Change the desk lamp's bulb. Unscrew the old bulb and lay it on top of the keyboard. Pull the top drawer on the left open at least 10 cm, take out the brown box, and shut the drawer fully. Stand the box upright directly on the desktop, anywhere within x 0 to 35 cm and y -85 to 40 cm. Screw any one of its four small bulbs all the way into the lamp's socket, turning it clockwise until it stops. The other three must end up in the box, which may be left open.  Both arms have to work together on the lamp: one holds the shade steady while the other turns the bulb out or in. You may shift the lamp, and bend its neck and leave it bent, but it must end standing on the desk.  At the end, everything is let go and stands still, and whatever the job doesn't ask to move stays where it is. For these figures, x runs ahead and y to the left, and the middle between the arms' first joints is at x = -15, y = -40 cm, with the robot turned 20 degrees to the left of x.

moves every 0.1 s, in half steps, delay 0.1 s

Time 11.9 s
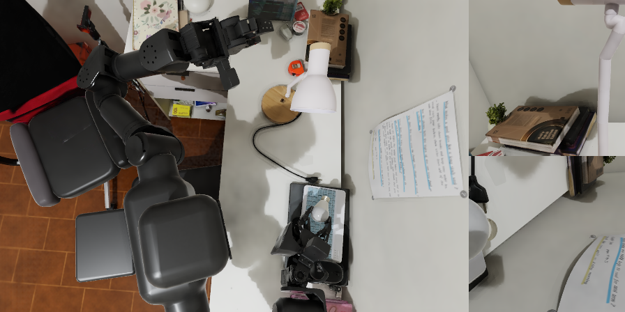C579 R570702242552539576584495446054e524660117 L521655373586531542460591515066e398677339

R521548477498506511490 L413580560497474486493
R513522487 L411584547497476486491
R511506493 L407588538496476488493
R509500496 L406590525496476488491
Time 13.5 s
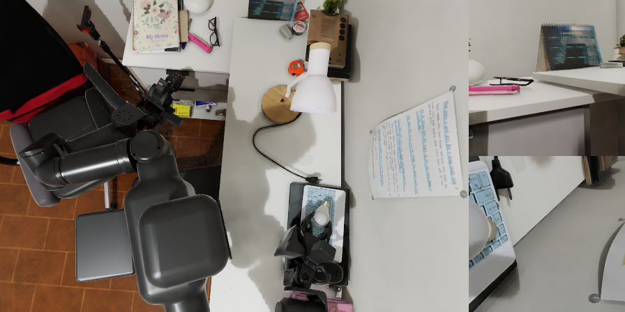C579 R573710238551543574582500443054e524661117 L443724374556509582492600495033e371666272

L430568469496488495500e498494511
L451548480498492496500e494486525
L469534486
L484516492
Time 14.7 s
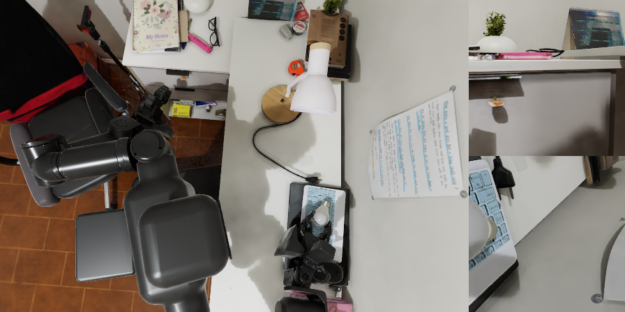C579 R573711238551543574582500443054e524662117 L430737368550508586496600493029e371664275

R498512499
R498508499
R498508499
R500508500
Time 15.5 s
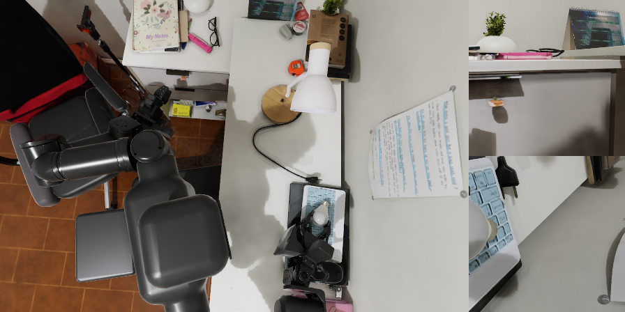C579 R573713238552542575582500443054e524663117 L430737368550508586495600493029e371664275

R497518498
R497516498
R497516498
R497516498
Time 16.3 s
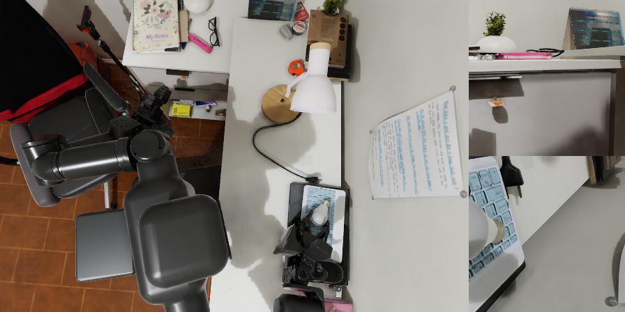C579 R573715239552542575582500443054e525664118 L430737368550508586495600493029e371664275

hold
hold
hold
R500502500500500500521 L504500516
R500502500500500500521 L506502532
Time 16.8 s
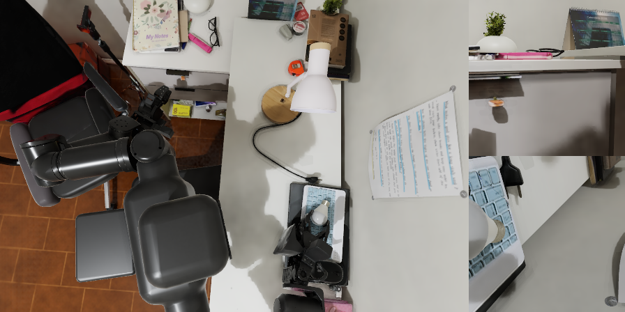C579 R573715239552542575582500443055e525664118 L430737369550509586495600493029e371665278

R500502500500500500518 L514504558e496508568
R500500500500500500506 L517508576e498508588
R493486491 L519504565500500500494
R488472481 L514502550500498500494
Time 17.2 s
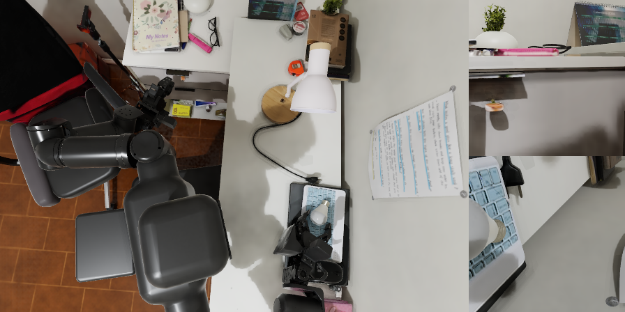C579 R573715238552542575582500443073e523663117 L432738380550509586496600492028e371666288

R467442469497486501500 L515500537500500500492e505502543
R451420461495472501500 L513498529501500498495e505496543
R450412467488454500492 L506498513500500500477
R448420478484438500492 L500500504502500501479
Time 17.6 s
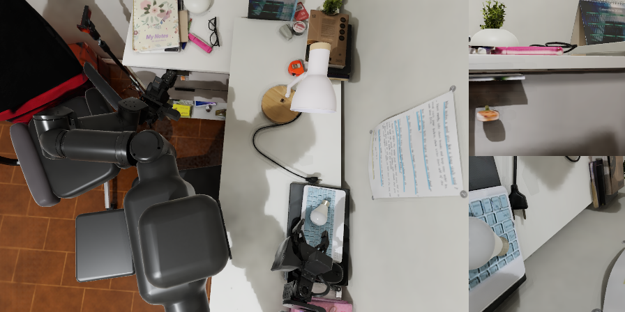C579 R564706232537547580591501457072e515659110 L435738387549509587496600492016e371667295

R465430481487444499490 L500498484500500500490
R476442481488456497494 L499498467500500500495
R483460490492470498495 L497498440500502500495e495474485
R490470497495482497500 L495496422500502500495e496466484
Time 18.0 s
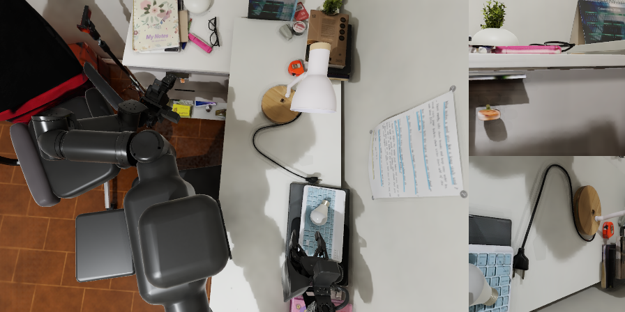C579 R554695228504556583600501495062e512654109 L434739383549509587496600492006e371666293

R495486497496492500500 L495498415
R500492500 L495496415
L495496415
L495496415e499474497
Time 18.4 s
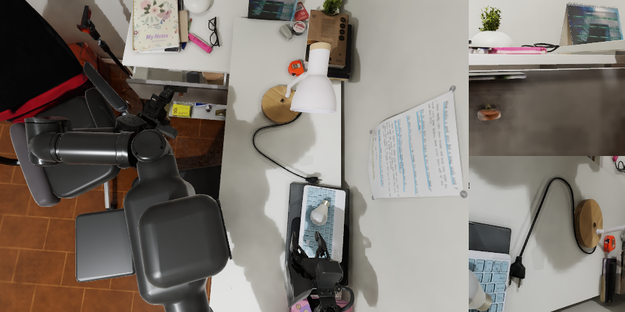C579 R554692228500558581600500500060e513653109 L433739364550509586496600492006e370660288

L496496418e499474509
L496496418
L497496416
L495496415e500492496
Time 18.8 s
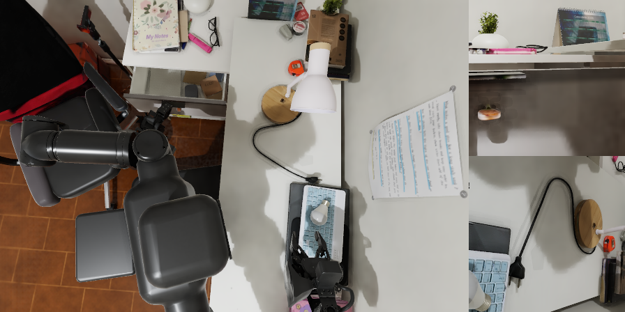C579 R553692228500558581600500500060e513653109 L432739349550510586495600492006e370656286

L496496421e500494507
L498496426
L498496445
L499496462
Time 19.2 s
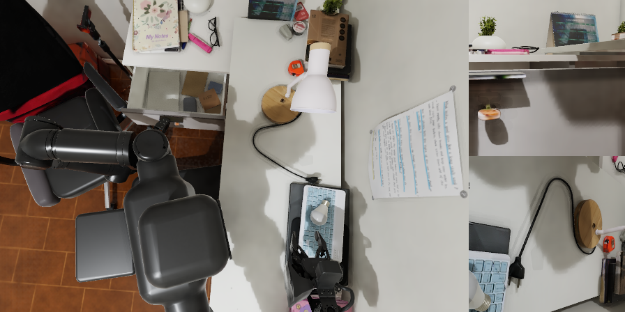C579 R553692228500558581600500500060e513653109 L431739334549510586495600491006e370655285

L500494484503500499519e499504509
L503494495503500499519e501504514
L504498500501500498514
hold
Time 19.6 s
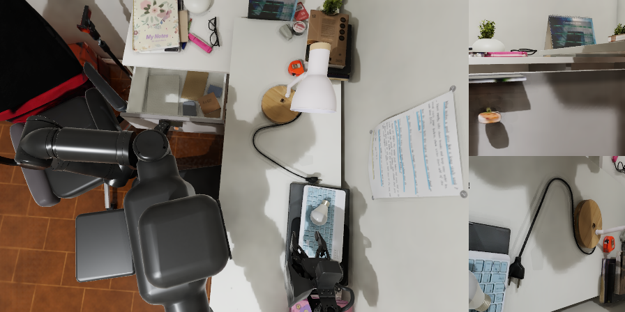C579 R553692228500558581600500500060e513653109 L430738330549509586495600493022e370655285

hold
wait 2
L495500481
L489500461
L487464452
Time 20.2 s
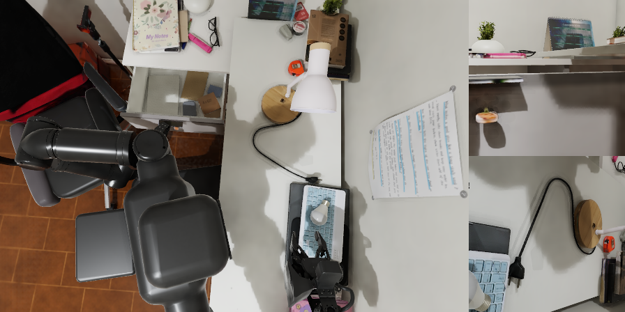C579 R553692228500558581600500500060e513653109 L430738328550508586496600493023e370653285

L490428454
L510416499476500504500
L528422543453500509500
L548450568435504507508
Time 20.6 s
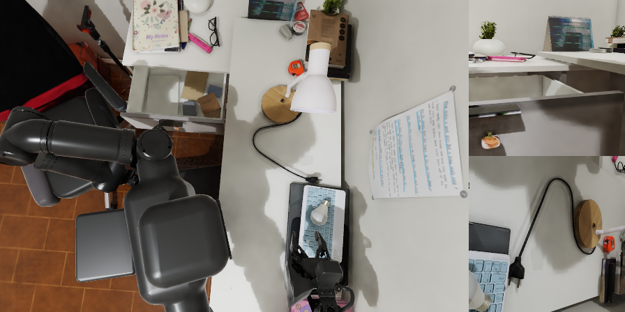C579 R553692228500558581600500500060e513653109 L430726324549520585494598480023e375636288

L554486577422506509508
L563496582422512509514
L565500586421514511510e638388539
L574512594418514509524e609438556
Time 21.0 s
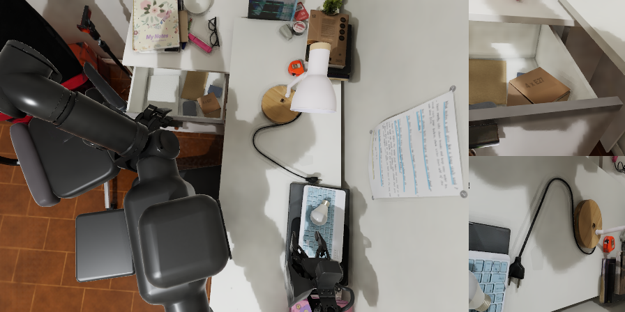C579 R553692228500558581600500500060e513653109 L438725337546565560490571431035e397605306

L582522601418514509520e574486582
L580528592426514507529e543522596
L575528585439512505520e525544599
L549518562463508503518
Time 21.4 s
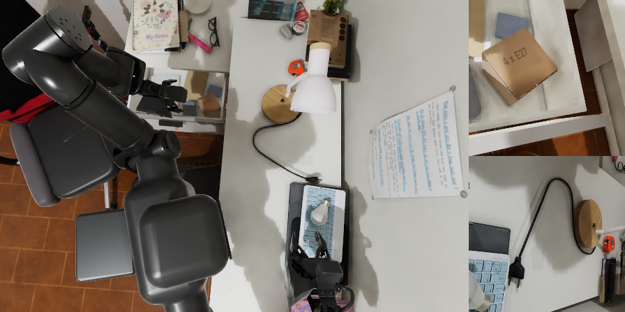C579 R553692228500558581600500500060e513653109 L453732354544590506481516403070e410602320

L526512539480504502510
L509508517492502502505
L502502508e490508501
Le489504496
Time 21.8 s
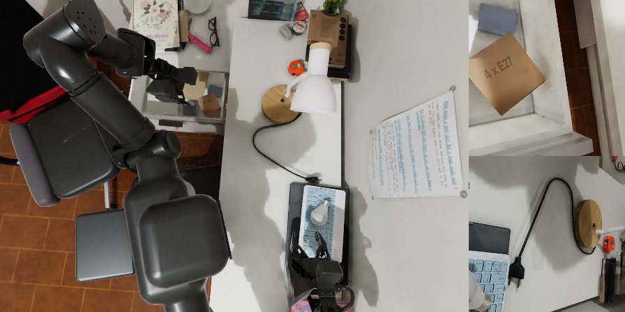C579 R553692228500558581600500500060e513653109 L456734359543590497479507403079e412606328

hold
hold
hold
L494518499496502500480
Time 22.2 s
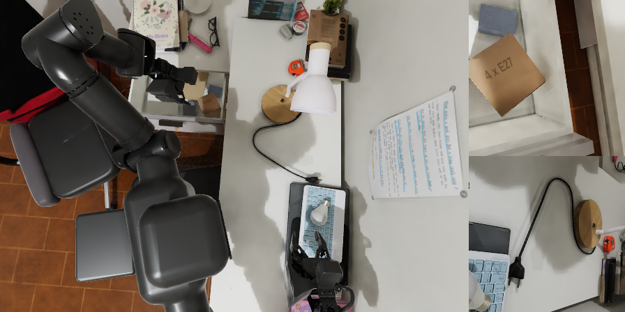C579 R553692228500558581600500500060e513653109 L456734359543590497479507403079e410608329

L489538498494502499480
L485558498492502498460
L482570499490504497461
L486574501492502498460e478572540
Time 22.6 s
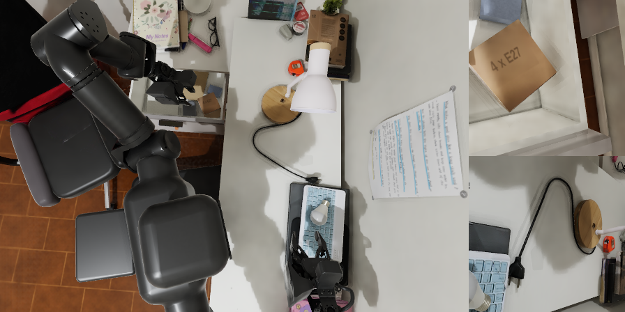C579 R553692228500558581600500500060e513653109 L454743358544589491476502403043e409615334

L489572503495502497471e481570535
L501568503497502498477
L509564505498500499489
L516550505
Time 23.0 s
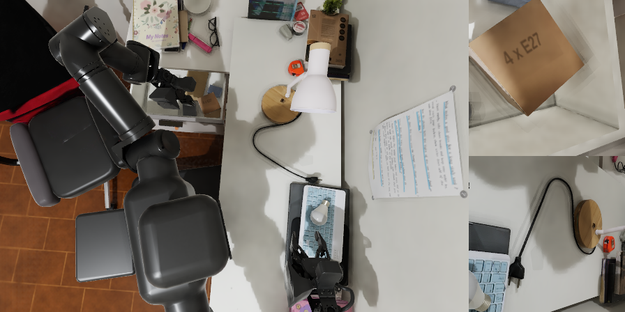C579 R553692228500558581600500500060e513653109 L453759358545588487475499403000e408629343

L515538507
L517520510
L519506511
L520500517
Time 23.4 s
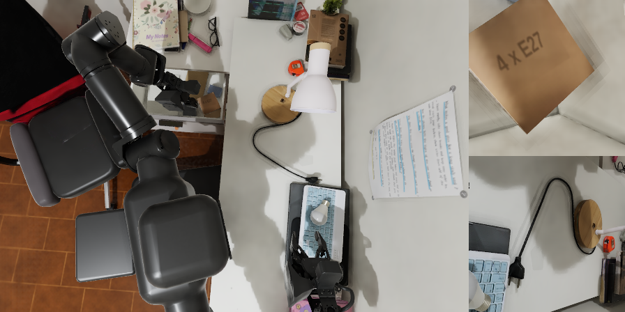C579 R553692228500558581600500500060e513653109 L456764359545588487475499403000e409634346

L519500519
L517500522504500500500
L517500522507500500500
L515500521511500497500
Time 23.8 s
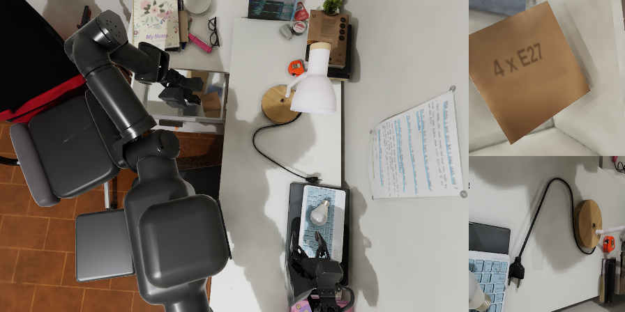C579 R553692228500558581600500500060e513653109 L459764362545589489475500403000e410635347

L514500520513500498500e490506497
L514500515513500498500
L516498516514500497500
L512500514514500499500
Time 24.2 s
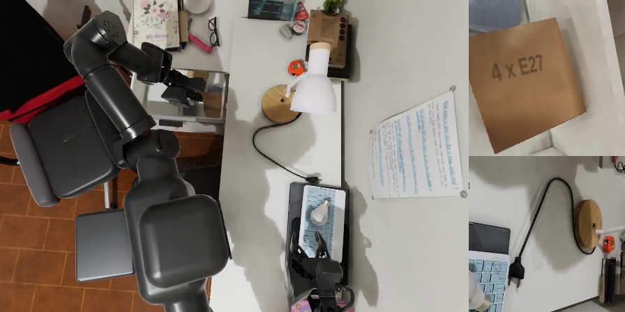C579 R553692228500558581600500500060e513653109 L461764366546589497475510404000e409636346

L514500515514500499500
L516498512513500498500
L514498511511500497500
L493490503504500498514
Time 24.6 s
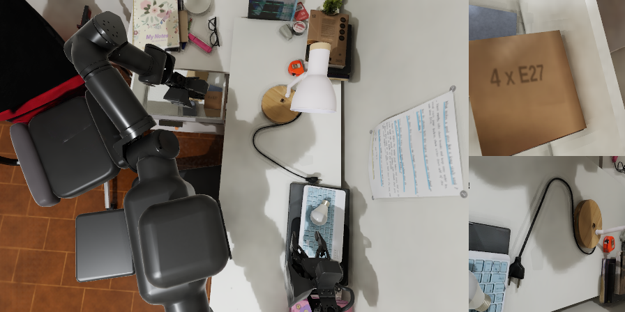C579 R553692228500558581600500500060e513653109 L464764370546588507475520405000e408634346

L473482498496500500506
L480444486485486493540
L497412475476472486540
L511408469475474483540
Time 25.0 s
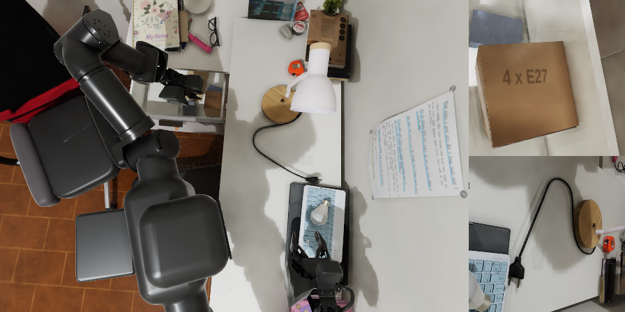C579 R553692228500558581600500500060e513653109 L460753367550586502486511402035e405628340

L515418472479476485540
L512442479485484491540e472472457
L510462487490490494540e476486469
L508482495496494495529
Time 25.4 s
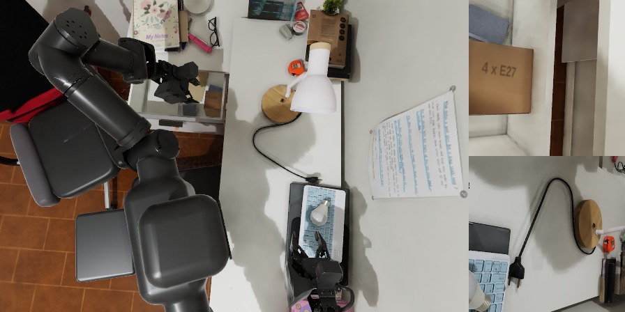C579 R553692228500558581600500500060e513653109 L462741363556583499498500400081e400621332

L504494498499498497516
L501500498500500500505
hold
hold
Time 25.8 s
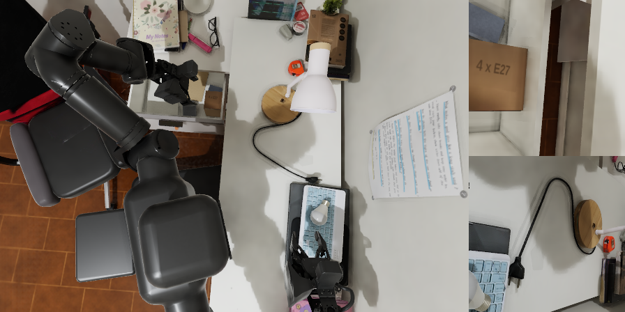C579 R553692228500558581600500500060e513653109 L463740362557582499500499400104e399622331

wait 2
L508510502500502488500
L518520501500506477500
L528546503498508461500
L537564504498510450500
L527576502498506468500
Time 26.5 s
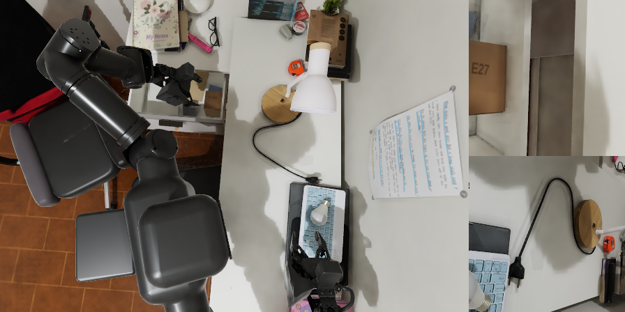C579 R553692228500558581600500500060e513653109 L470747363577563494493500400104e397636337

L515576502500500493500
L518568501e518564525
L520566498e523562523
L514550499
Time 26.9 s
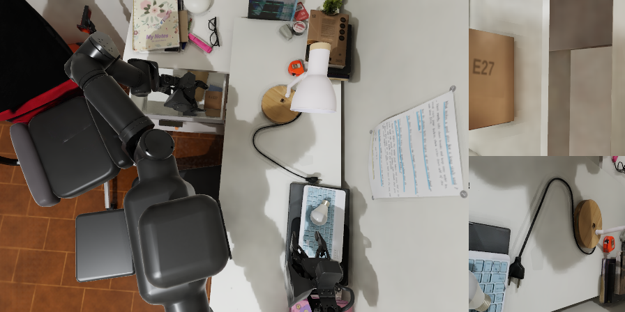C579 R553692228500558581600500500060e513653109 L473760363579561494493500400104e399652344

L510534499
L503518502500500500468
L502506501501500498468
L502500501501500498476
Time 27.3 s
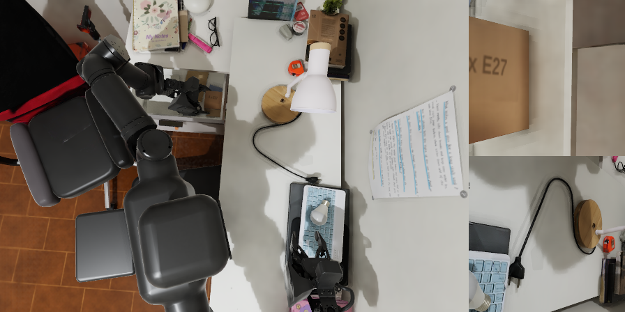C579 R553692228500558581600500500060e513653109 L475766363580560494493500400086e403657347

L502500501500500500486
L502500501500500500486
L502500501500500500486
hold
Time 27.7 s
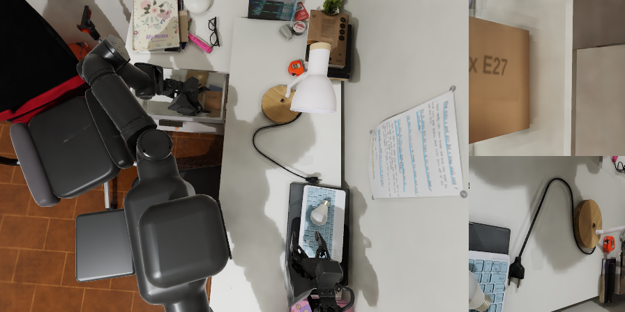C579 R553692228500558581600500500060e513653109 L475766363580560494493500400087e403657346

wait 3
L497480501
L493462503
L485422502
L480392502
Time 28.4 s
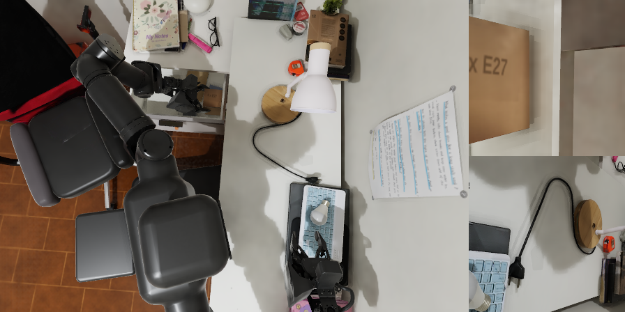C579 R553692228500558581600500500060e513653109 L473758363579561494493500400087e399650342

L485372502501508498490
L492368498499516497490
L505368491501530498490e478432447
L516370484503544499490e487448460
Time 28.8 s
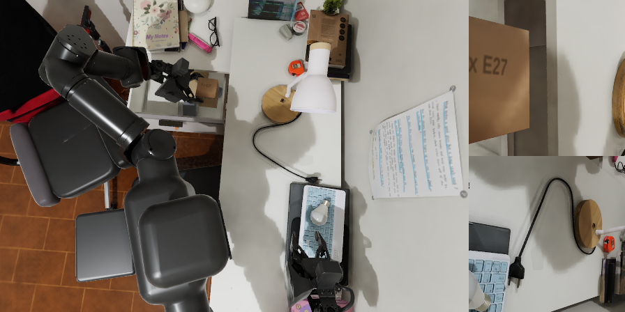C579 R553692228500558581600500500060e513653109 L470735363579560487484499401087e393636333

L530370478504552498490
L534376471503554499490
L546400443503548499490
L555422421503542499490e507480492
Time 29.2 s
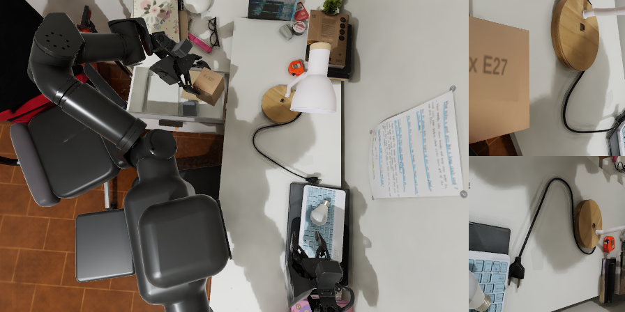C579 R553692228500558581600500500060e513653109 L476710356569560459450499414087e393627329

L558458395500534500490e501490494
L564482387501522498490
L562496378499518497490
L557500378500518500490
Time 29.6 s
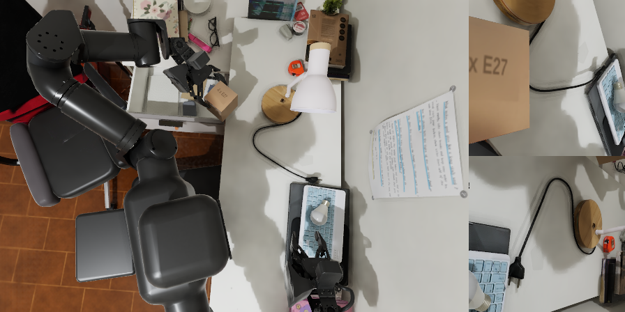C579 R553692228500558581600500500060e513653109 L490703333559560446432501426087e395624329

L557502378499518502490
L560500377500518500490e520518533
L560500377498518499490e526530546
L560496377499518497490
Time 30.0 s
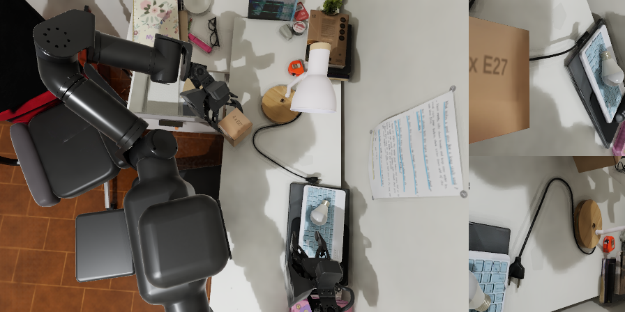C579 R553692228500558581600500500060e513653109 L501704312553560441426500433087e400625334

L554500379500514500490
L553500378500512500490
R491502504500486500489 L549500376501506498490
R479504508498470499489 L549500376
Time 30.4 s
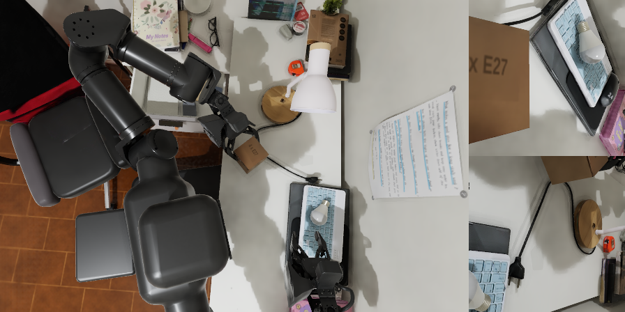C579 R552692228496558581600500505057e515653111 L516704285550560438422500437087e417640349

R461512514494448499468 L543502374500500500490e634646569
R446518519490428497474 L544500380499496497490
R450518521492430498467 L538496394499496497490
R455516520494440499479 L534496413498496499490
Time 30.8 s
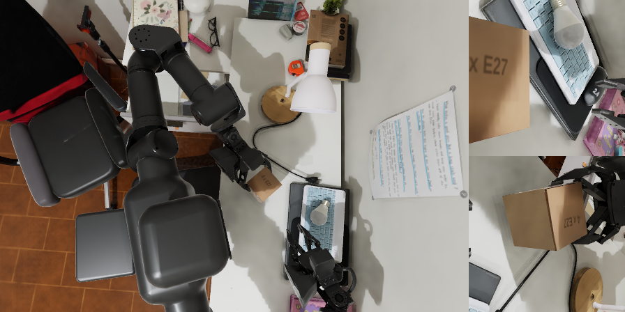C579 R544693231466562571590499544025e523652116 L524706263552561440424500435087e441664359

R471512513494458499480 L526498441499496497490
R482510510496474500489 L514502462
R492506505500488500500 L506502483
R497504501 L500500496
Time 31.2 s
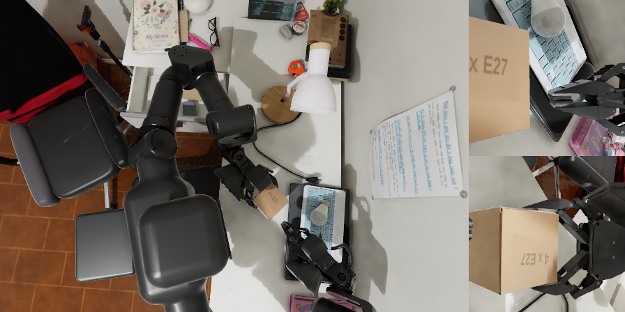C579 R538695233449564557574499567000e531651124 L528706252554560441426500433087e461680355

hold
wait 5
R498502503
R495502504
R491504507
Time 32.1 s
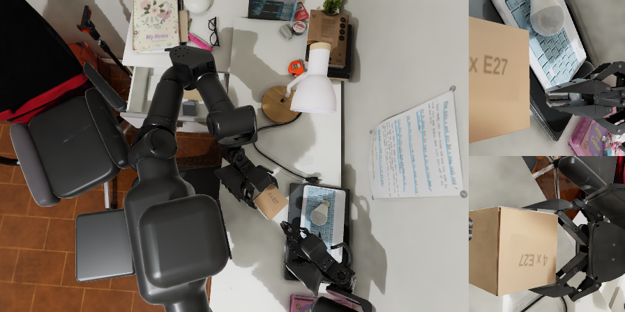C579 R538696233449564557574500567000e532652124 L528706252554560441426500433087e461680355

R491502507
R491502507
R491502507
R490504505
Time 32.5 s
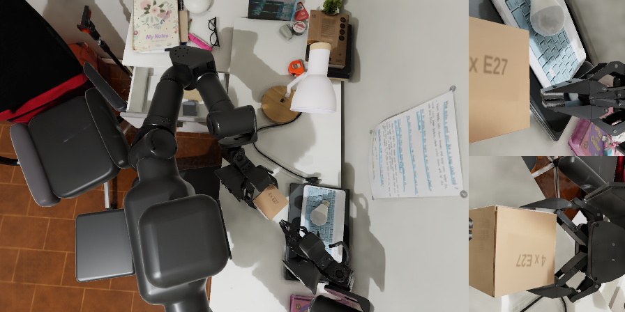C579 R537696234449564557574499567000e532652125 L528706252554560441426500433087e461680355

R491504507
R492502505
R491502507498500499500
R491502507
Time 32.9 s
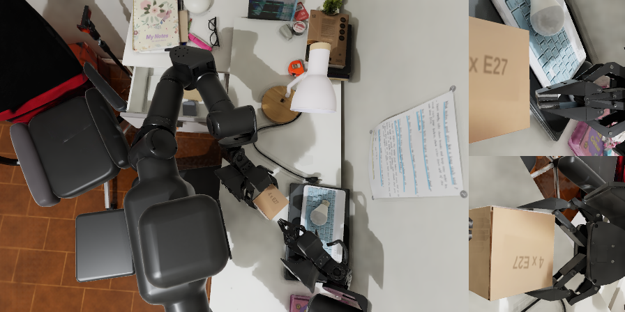C579 R536697235449565557574500567000e532652125 L528706252554560441426500433087e461680355

R490500508
R490502508
R492500505
R492500505
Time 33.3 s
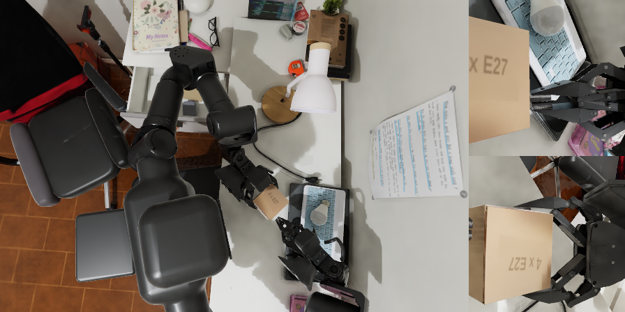C579 R534697236449565557574499567000e533652126 L528706252554560441426500433087e461680355

R493500508
R491500507
R492500505
R493500508
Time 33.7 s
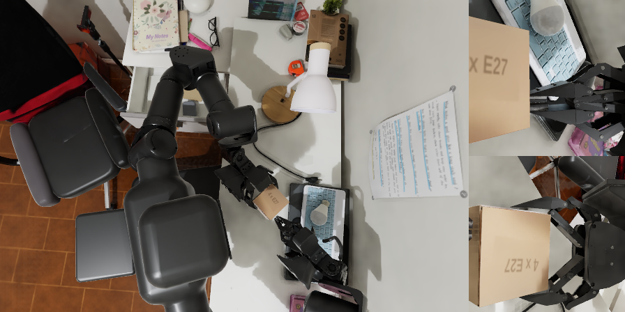C579 R533698237449565556574500567000e533652126 L528706252554560441426500433087e461680355

R493500508
R491500507
R491498507
R500500500
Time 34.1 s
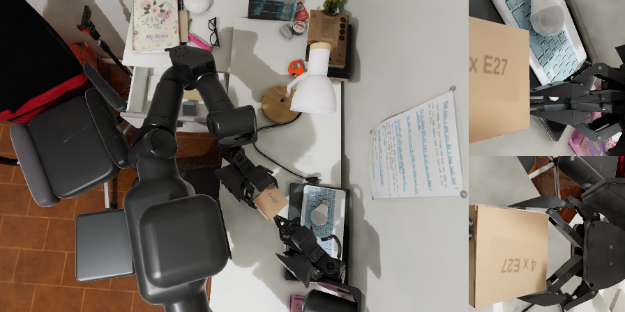C579 R533698238449565557574500567000e533652126 L528706252554560441426500433087e461680355

hold
hold
hold
hold
